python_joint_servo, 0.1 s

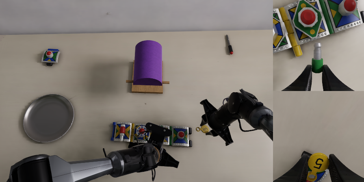R joints 0 94 -44 15 47 60, 241 -231 67, -3 20 -98, -90 -44 -6, 29. L joints -71 105 -61 11 35 -56, 151 -48 73, 21 -21 -95, -39 -91 11, 14. Camera 10 -1 872, 43 3 -90, 1 -100 -3
right.servo_j([-0.007, 1.634, -0.764, 0.259, 0.818, 1.045])
right.gripper.move(0.029)
left.servo_j([-1.242, 1.832, -1.065, 0.186, 0.618, -0.983])
left.gripper.move(0.014)

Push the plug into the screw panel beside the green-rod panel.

right.servo_j([0.017, 1.632, -0.784, 0.428, 0.860, 0.978])
right.gripper.move(0.000)
left.servo_j([-1.161, 1.777, -0.961, 0.246, 0.427, -0.780])
left.gripper.move(0.000)
